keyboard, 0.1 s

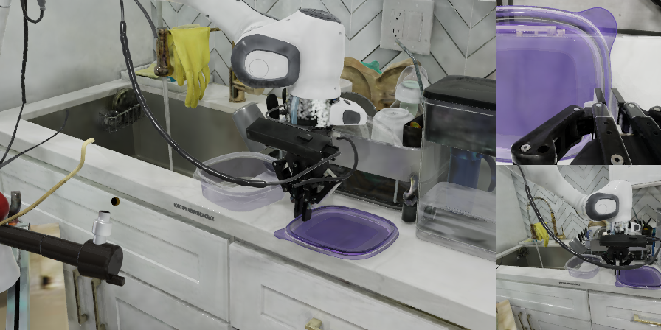R 97 536 1069, -5 100 -2, -78 -3 63, 13. Camera 557, 0 39 92, 100 0 0

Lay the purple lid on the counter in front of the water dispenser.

> x12
